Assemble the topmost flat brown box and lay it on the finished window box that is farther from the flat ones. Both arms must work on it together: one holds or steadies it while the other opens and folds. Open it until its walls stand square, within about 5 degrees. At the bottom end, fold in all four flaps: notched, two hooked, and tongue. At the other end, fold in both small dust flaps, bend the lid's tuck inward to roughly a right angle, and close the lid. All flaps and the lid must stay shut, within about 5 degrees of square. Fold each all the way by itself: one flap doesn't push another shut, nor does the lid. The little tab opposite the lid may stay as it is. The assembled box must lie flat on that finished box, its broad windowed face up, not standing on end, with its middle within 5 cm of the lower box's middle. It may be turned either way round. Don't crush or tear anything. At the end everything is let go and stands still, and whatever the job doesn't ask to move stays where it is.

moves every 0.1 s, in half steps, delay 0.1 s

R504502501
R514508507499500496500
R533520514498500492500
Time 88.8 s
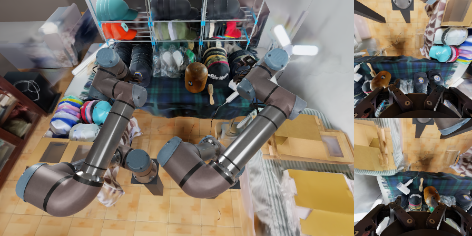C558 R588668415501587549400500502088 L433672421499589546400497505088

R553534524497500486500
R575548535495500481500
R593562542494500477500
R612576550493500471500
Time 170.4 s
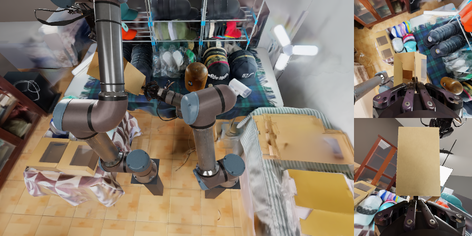C558 R441687429408495539537452580001 L418621427500600500542500591003

R502500500
R503500497
R505500497
R507498496
R507498496
R507498496
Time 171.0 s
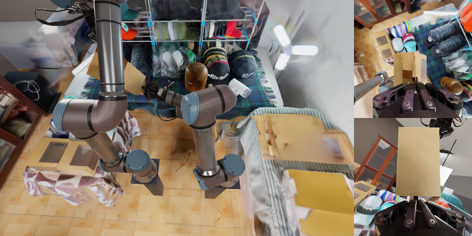C558 R441687429408495539537452580001 L418621427500600500542500591003

R507498496
R507498496
R505498497
R505498497
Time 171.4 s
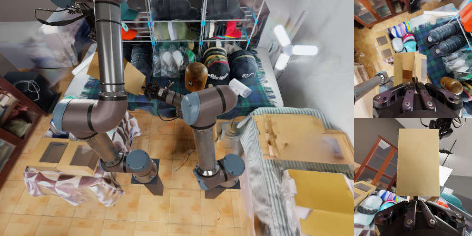C558 R442687428408495539537452580001 L418621427500600500542500591003

R503498497
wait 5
R510504499
R520510497
R532514494
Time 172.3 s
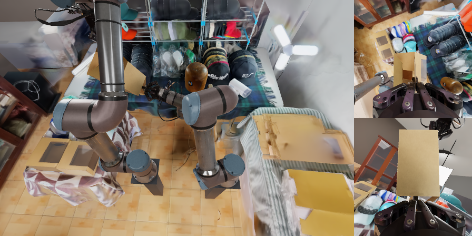C558 R443687428408495539536452580001 L418621427500600500542500591003

R537516493
R543516491
R545516489
R537514491
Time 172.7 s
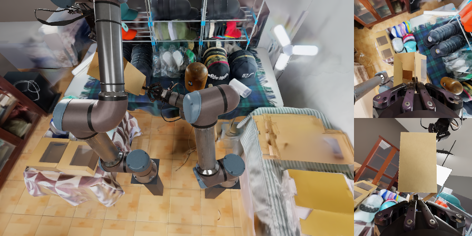C558 R448689427408495539536452580001 L418621427500600500542500591003

R529522499
R520528507500498500500
R514536515
R511544520500498502500
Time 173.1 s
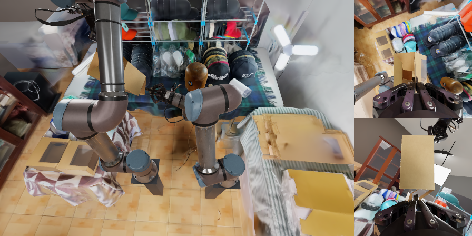C558 R451691426408494538536452580001 L418621427500600500542500591003

R509542520
R510544522
R510544522500498502500
R510546522
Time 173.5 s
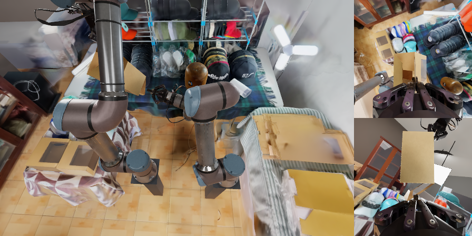C558 R452696429408493538536452580001 L418621427500600500542500591003

R510546522501498504500
R508544523
R495534522501498504500
R481524521501498506500
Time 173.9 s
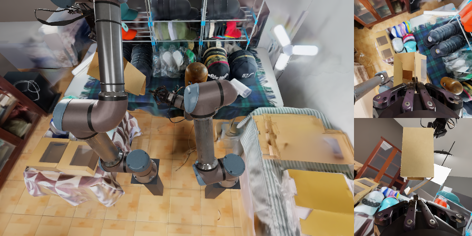C558 R453700431407492537536452580001 L418621427500600500542500591003

R468514521501496506500
R459508519501496506500
R463506516501496506500
R460504514501496506500
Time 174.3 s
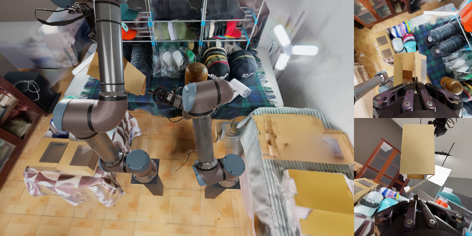C558 R450702433407489535536452580001 L418621427500600500542500591003

R458504515501496506500
R456504515502496508500
R453504518502496508500
R459504517501496506500
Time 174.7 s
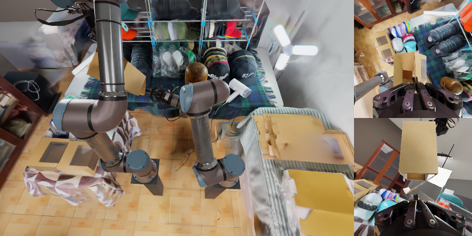C558 R445702435407486534536452580001 L418621427500600500542500591003

R465502501500498506500
R470498487
R476498479497500503500
R478500470493500504500
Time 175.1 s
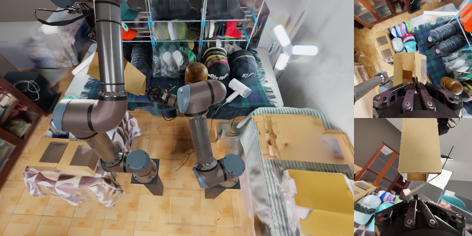C558 R441701435407484533536452580001 L418621427500600500542500591003

R479502466489500505500
R480502462487500505500
R479502460485500506500
R481504457483500506500
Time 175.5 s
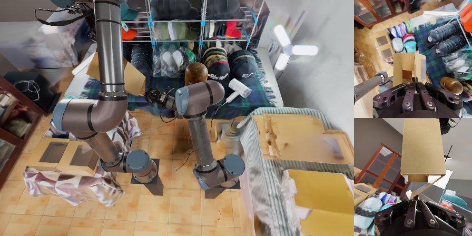C558 R439701431407484533537456582001 L418621427500600500542500591003

R481504457483500506500
R480504455484500508500
R483502465487500505500
R483494467491500504500
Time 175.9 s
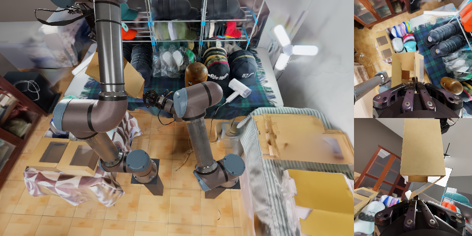C558 R436702426408483534538463585001 L418621427500600500542500591003

R484486471495500503500
R484478471
R484472471
R486468470
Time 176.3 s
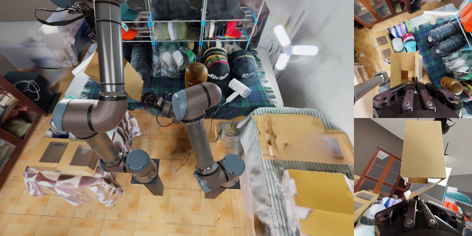C558 R435700422408483535539465585001 L418621427500600500542500591003

R487466472
R487464474
R488462476
R488460478
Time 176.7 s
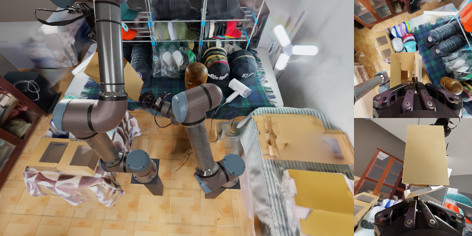C558 R433695419408483535539465585001 L418621427500600500542500591003

R489458480
R492468485
R494480491
R497490497
